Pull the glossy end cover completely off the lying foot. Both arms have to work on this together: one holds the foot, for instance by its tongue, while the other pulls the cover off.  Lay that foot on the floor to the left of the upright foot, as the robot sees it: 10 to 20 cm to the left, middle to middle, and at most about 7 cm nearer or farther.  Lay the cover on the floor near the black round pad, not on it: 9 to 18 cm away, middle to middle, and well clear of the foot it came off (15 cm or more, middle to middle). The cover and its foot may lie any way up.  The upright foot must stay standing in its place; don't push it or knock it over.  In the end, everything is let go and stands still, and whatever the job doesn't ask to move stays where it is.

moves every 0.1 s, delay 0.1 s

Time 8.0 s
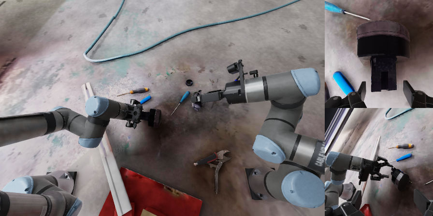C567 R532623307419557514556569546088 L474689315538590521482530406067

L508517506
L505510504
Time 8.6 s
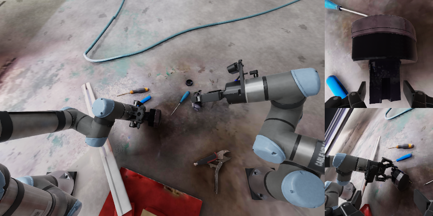C567 R532623307419557514556569546088 L476693316538590522482530406055

L501499501500500500460
L501499500500500500460
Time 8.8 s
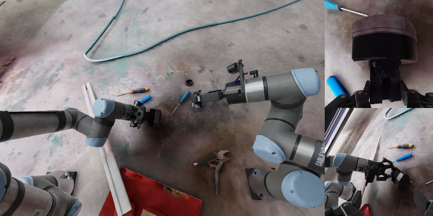C567 R532623307419557514556569546088 L476693316538590522482530406052

L501495500500500500460
L501490499500500500460
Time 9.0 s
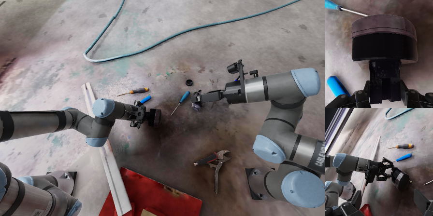C567 R532623307419557514556569546088 L476693316538590522482530406052

R496503501 L501477500
R492505502 L501464501500500499490
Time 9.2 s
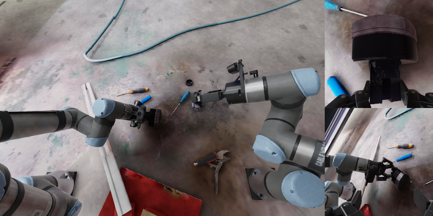C567 R532623307419557514556569546088 L476692316538590522482530406052

R483512503 L504450504498500492490
R475517504 L507439508497500486490
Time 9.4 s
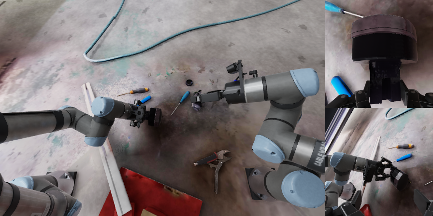C567 R531624308419556514556569546088 L477688316539590521482530406052

R469521505 L512435514495500475490
R465524506 L515435519494500467490
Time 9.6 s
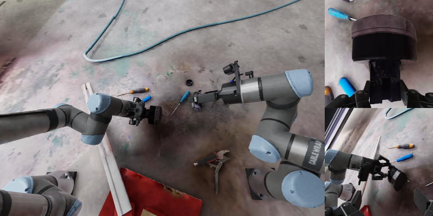C567 R528626308419556514556569546088 L478681317545587520484530406052

R463525506 L517442521494500463490
R463526507 L517449522494499461490
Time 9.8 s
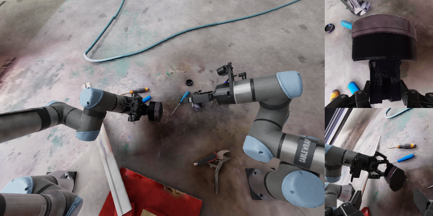C567 R523629309419556514556569546088 L480673320557580518489529405052

R463526507 L515459520494499465490
R463526506 L513468517495499469490
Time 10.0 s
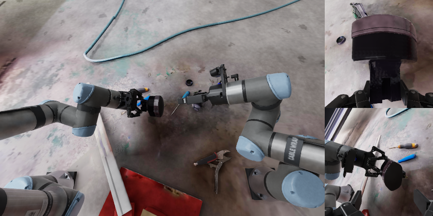C567 R519632310419556514556569546088 L483667322569571516494528404052

R469522505 L509477513496500476490
R475518504 L506483509497500482490
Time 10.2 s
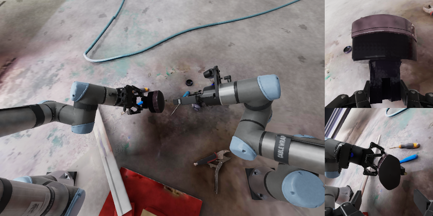C567 R515635311419556514556569546088 L484664324577562515497526404052

R483512503 L503489505498500489490
R490508502 L502494503499500493490
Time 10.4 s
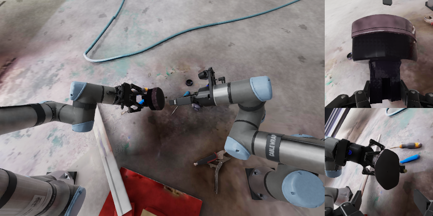C567 R512637311419556514556569546088 L485662325581557514499526403052

R494504501 L501497501499500497490
R497502500
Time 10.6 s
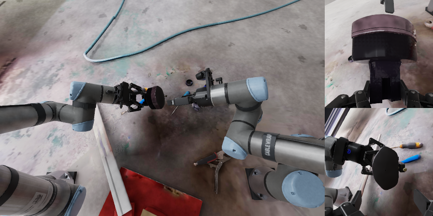C567 R511637311419556514556569546088 L485661326582555514499525403052

R498501500
hold
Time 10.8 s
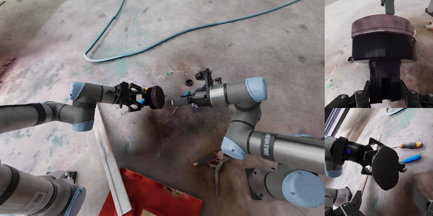C567 R511638311419556514556569546088 L485661326583555514499525403052

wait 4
R497502501
R494504502
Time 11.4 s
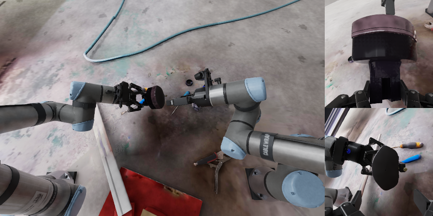C567 R510638311419557514556569546088 L485661326583555513500525403052

R485510505
R477515507
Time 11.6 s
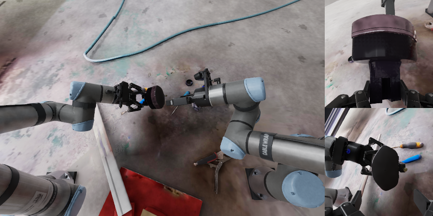C567 R509638312419557514556569546088 L485661326583555514500525403052

R472519508
R470521508
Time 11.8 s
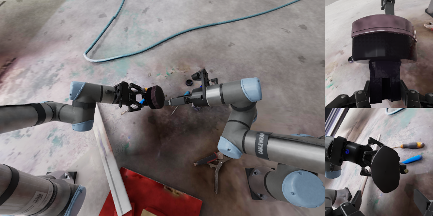C567 R506640313419557514556569546088 L485661326583555514500525403052

R473519506
R477516505
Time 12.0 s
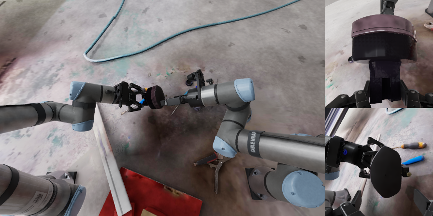C567 R503643313419557514556569546088 L485661326583555514500525403052

R481513503
R485510503
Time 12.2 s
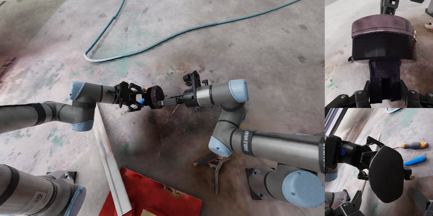C567 R500645314419557514556569546088 L485661326583555514500525403052

R490507502
R494505501
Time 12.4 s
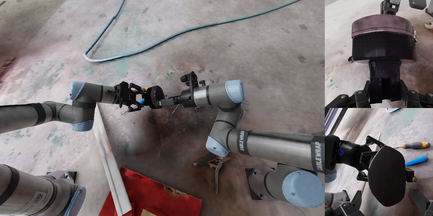C567 R498646314419557514556569546088 L485661326583555514500525403052

R497503501501500500460
R499501500501500500460
